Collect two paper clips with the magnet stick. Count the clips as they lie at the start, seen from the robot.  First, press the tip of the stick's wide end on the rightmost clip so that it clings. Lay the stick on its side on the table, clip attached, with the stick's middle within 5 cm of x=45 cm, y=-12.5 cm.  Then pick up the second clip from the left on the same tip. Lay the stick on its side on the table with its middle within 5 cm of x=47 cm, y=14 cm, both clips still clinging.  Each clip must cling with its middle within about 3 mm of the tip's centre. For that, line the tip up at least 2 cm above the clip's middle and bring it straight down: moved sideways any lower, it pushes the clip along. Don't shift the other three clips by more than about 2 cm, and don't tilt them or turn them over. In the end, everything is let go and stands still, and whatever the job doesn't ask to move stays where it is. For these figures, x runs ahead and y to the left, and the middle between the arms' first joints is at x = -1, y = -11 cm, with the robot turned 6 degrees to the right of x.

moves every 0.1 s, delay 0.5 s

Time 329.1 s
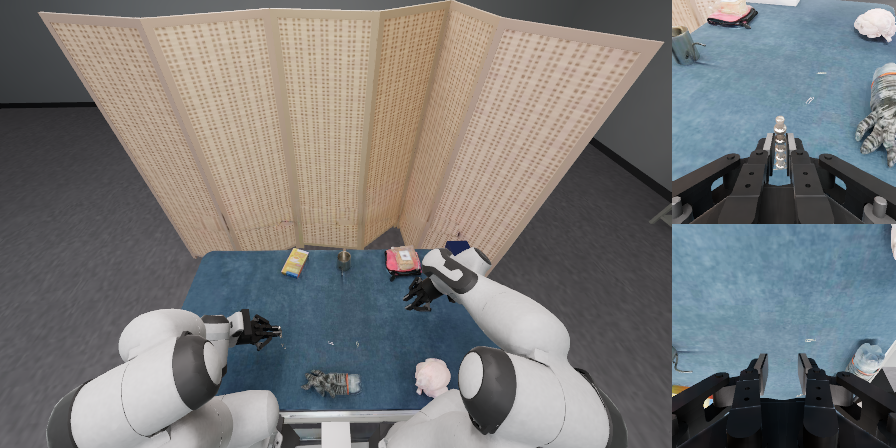C546 R569734367449586498504500400028e577618268 L448752347577558528533502405011e430617271

L501509506501499497490
L502507506502499497490
L502507506502500497490
L503507506502500498490
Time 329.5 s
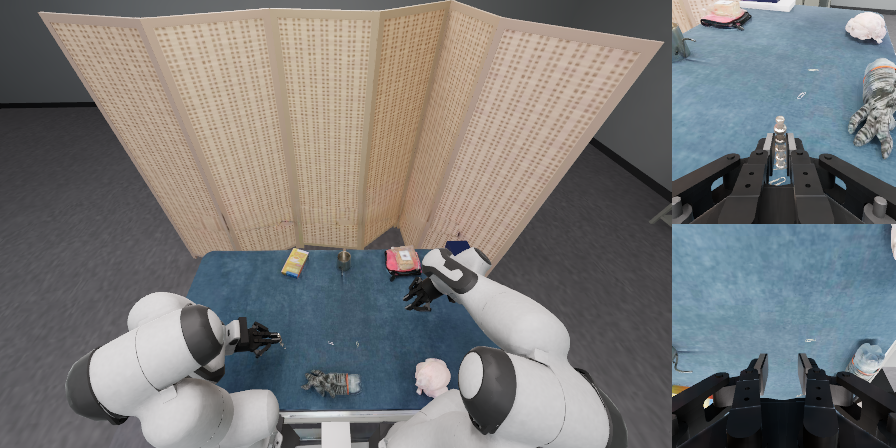C546 R569734367449586498504500400028e577618268 L447759344581553526531500405011e426618284

L502506506
L503504506
L504501506
L504499506
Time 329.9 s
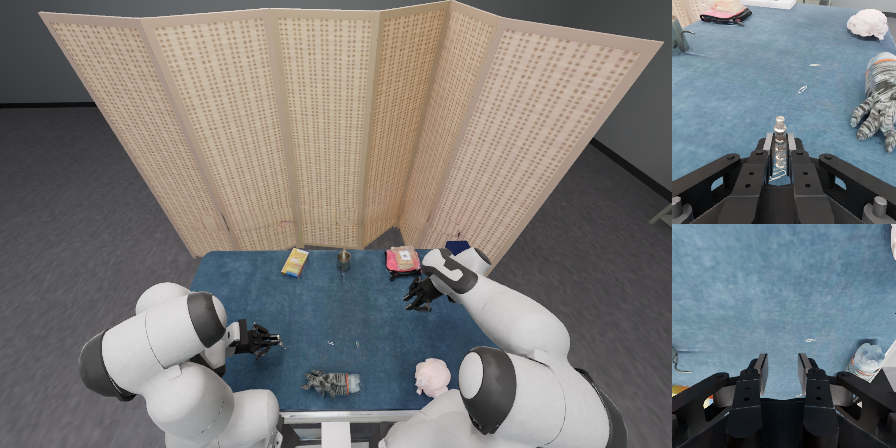C546 R569734367449586498504500400028e577618268 L446763344581552526531499405011e425620292

L505498506502499498490
L505498506502499498490
L505498505
L505498504
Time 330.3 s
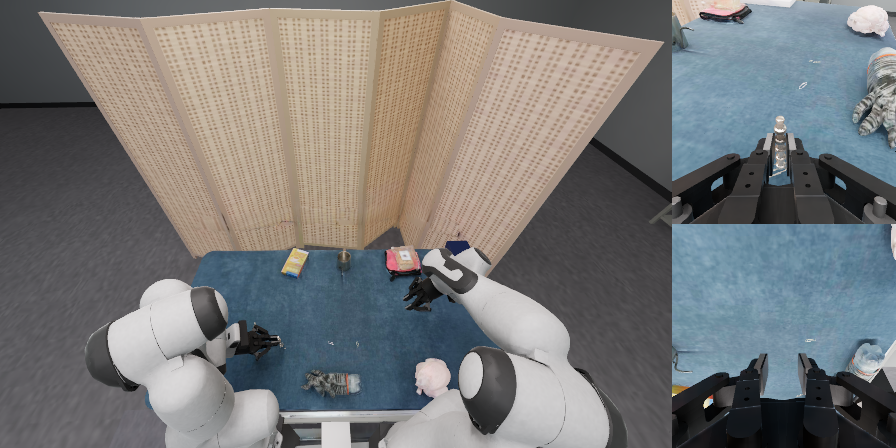C546 R569734367449586498504500400028e577618268 L445765344581552526531499405011e424621295

L505498504
L505498504
L505498504
L505498504
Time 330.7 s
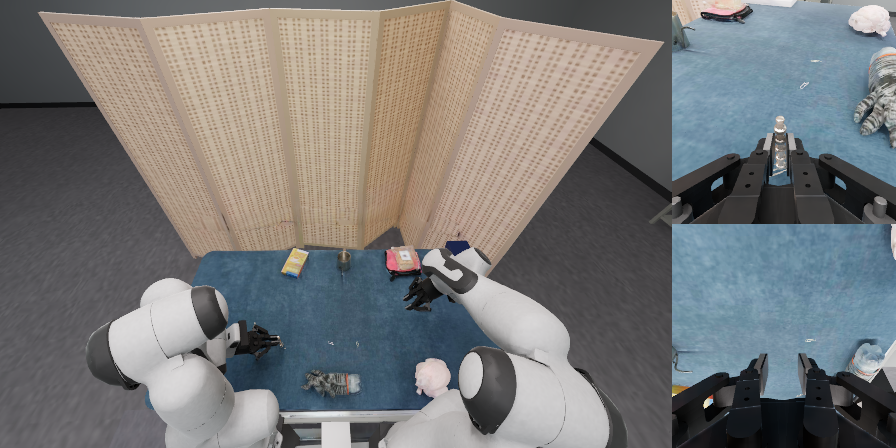C546 R569734367449586498504500400028e577618268 L445765344581552527532499405011e424621296

L504499503
L503500502
L502500502
L502500502
L502500502
L502500502
